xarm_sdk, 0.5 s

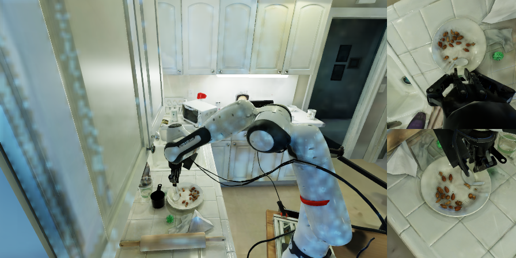R 618 -186 97, 2 1 -100, 0 100 1, 28. Camera 286 568 792, 27 -87 -41, -96 -29 0
arm.set_servo_cartesian([618.0, -186.0, 96.7, 179.3, 1.3, 179.9])
arm.set_gripper_position(272)

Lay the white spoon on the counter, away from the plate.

arm.set_servo_cartesian([620.2, -202.0, 76.8, 180.0, -0.2, 153.3])
arm.set_gripper_position(275)
